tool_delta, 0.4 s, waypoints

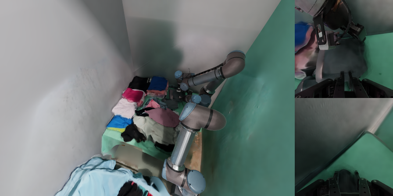R 432 1058 1026, 40 91 9, 45 -11 -89, 38. L 363 1020 874, -16 75 64, 93 33 -14, 12. Camera 1101, 0 75 66, 100 0 0

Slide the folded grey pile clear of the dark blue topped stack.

R498502501499499500477 L499500502500500500499
